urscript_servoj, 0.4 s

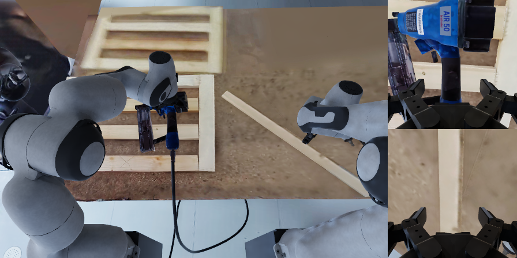R joints 22 1 -35 -149 0 149 -106, 429 -454 111, 0 0 -100, 74 -68 0, 80. L joints -1 18 -21 -119 10 136 -75, 545 140 144, 1 0 -100, 5 -100 0, 85. Camera -43 25 1069, 47 1 -88, -1 -100 -2
servoj([0.3842, 0.0122, -0.6161, -2.5932, 0.0033, 2.6039, -1.8501]) # right
rq_move(15) # right
servoj([-0.0092, 0.3142, -0.3699, -2.0829, 0.1660, 2.3728, -1.3163]) # left
rq_move(0) # left

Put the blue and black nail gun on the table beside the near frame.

servoj([0.3824, 0.1756, -0.5764, -2.5747, 0.2272, 2.7144, -2.0083]) # right
servoj([-0.0295, 0.4209, -0.3385, -2.0696, 0.2228, 2.4595, -1.3574]) # left
